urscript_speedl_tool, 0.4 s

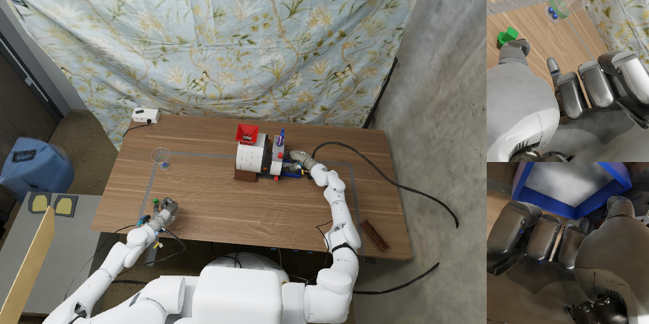R 224 1291 809, -44 89 5, -4 4 -100, 38, tips -39 -148 235, -35 -197 235, -9 -152 134, 12 -153 130, 32 -157 124. L -363 1250 574, -50 26 83, 87 11 49, 30, tips -54 149 227, -54 191 229, -23 155 127, -2 156 126, 18 164 119. Camera 1329, 1 84 54, 100 -1 0

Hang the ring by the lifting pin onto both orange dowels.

speedl(in_tool([0.000, 0.000, 0.000, 0.00, 0.00, 0.00]), a=5) # right
rq_move(146) # right
set_thumb([0.000, 0.000, 0.000]) # right
set_index([0.000, 0.000, 0.000]) # right
set_middle([0.000, 0.000, 0.000]) # right
set_ring([0.000, 0.000, 0.000]) # right
set_little([0.000, 0.000, 0.000]) # right
speedl(in_tool([-0.005, -0.027, 0.013, 0.03, 0.03, 0.00]), a=5) # left
rq_move(177) # left
set_thumb([0.000, 0.000, 0.000]) # left
set_index([0.000, 0.000, 0.000]) # left
set_middle([0.000, 0.000, 0.000]) # left
set_ring([0.000, 0.000, 0.000]) # left
set_little([0.000, 0.000, 0.000]) # left
